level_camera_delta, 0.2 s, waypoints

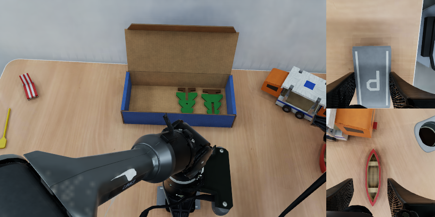R 381 581 304, 15 94 30, 89 0 -46, 47. L 34 618 200, 0 100 0, -4 0 -100, 45. Camera 655, 0 83 56, 100 0 0

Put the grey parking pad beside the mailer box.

R500500500501499499499 L498515499499501501455
